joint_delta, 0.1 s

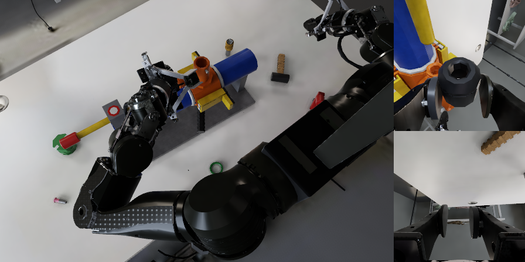R joints -7 53 18 75 54 15 -41, 313 -470 156, 76 -11 -64, 15 99 1, 35. L joints -49 -39 49 123 -24 -39 58, 337 49 275, 58 -55 -61, 70 -5 71, 43. Camera -6 206 852, 30 -21 -93, -58 -82 0

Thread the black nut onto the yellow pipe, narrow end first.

L519498519488542510466486
